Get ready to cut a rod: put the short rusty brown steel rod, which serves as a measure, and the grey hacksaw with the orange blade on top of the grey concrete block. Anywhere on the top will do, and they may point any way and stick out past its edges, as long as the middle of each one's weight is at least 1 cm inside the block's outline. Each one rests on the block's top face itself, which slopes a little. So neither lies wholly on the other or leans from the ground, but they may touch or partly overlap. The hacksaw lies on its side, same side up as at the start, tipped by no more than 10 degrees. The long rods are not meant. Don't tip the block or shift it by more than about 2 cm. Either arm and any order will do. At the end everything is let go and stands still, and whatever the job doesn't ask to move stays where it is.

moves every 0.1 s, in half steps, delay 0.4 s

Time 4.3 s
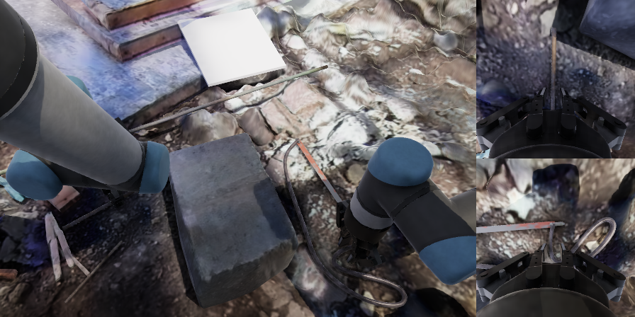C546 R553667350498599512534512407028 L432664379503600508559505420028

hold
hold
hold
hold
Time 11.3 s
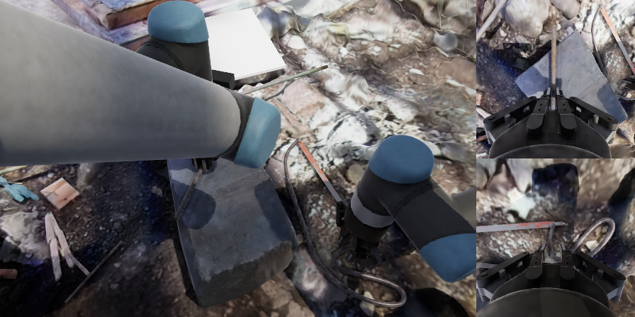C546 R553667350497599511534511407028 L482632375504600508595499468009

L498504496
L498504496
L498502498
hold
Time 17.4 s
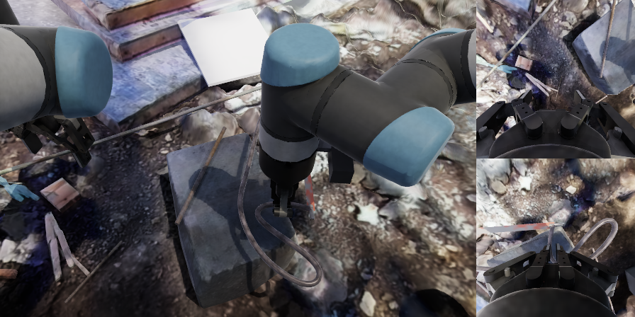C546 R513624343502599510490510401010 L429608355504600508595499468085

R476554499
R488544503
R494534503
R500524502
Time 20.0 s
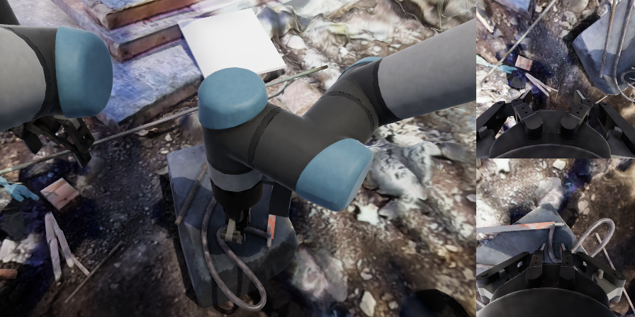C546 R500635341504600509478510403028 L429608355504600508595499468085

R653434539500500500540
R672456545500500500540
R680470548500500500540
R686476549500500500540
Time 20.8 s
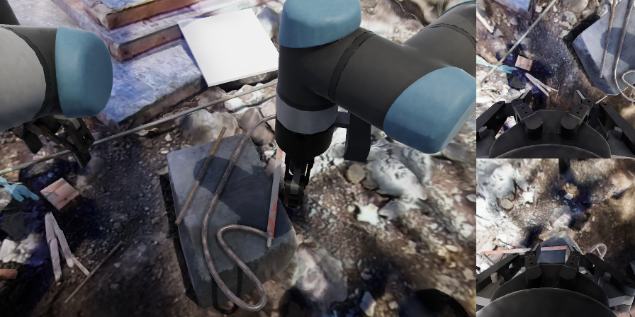C546 R524615347504599510478510403060 L429608355504600508595499468085

R615492529
R578496519
R549498510
R526500503
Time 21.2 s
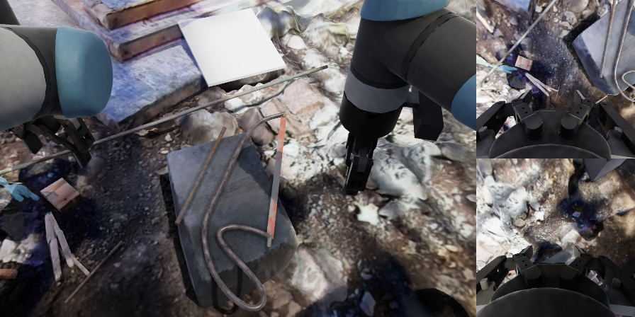C546 R546612354504599510478510403084 L429608355504600508595499468085

R512500499
R506502499
hold
hold
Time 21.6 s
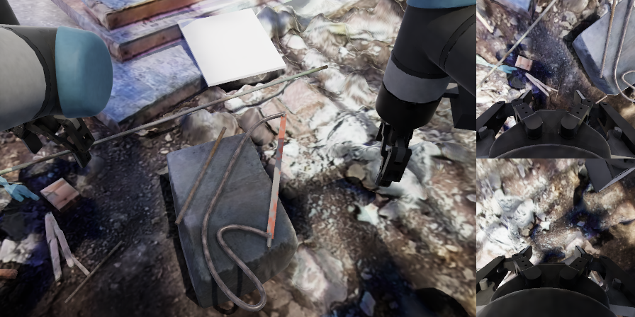C546 R557611357504599510478511403085 L429608355504600508595499468085

hold
hold
hold
hold
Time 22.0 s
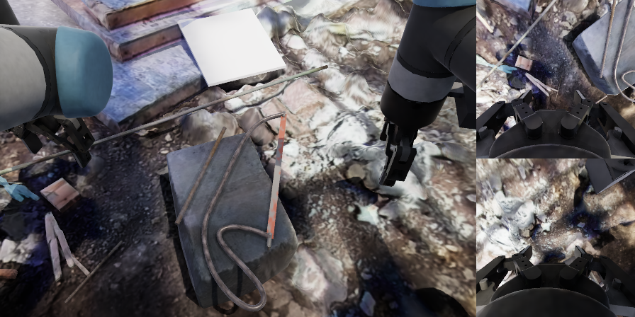C546 R558611357504599510478511403085 L429608355504600508595499468085

hold
hold
hold
hold
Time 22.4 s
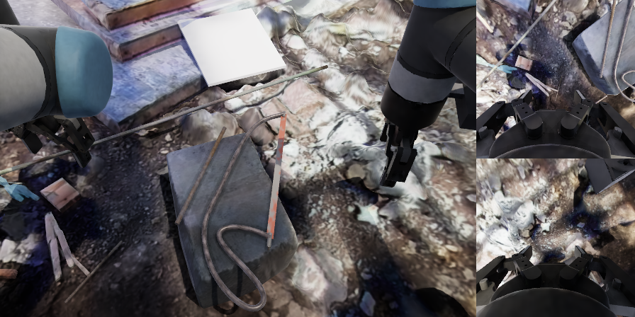C546 R558611357504599510478510403085 L429608355504600508595499468085

hold
hold
hold
hold
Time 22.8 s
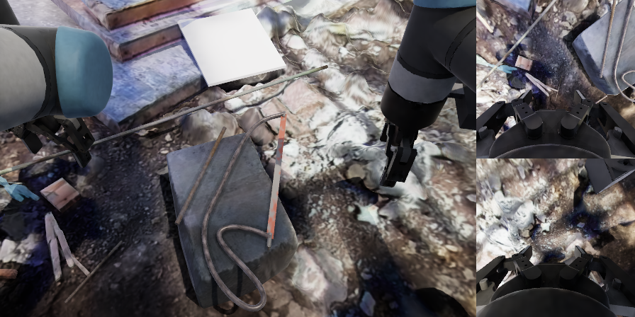C546 R558611357504599510478510403085 L429608355504600508595499468085

hold
hold
hold
hold
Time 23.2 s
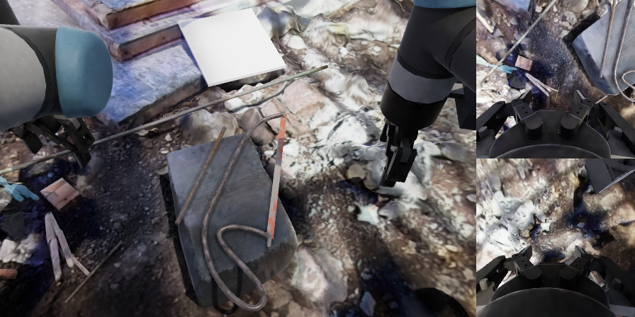C546 R558611357504599510478510403085 L429608355504600508595499468085

done
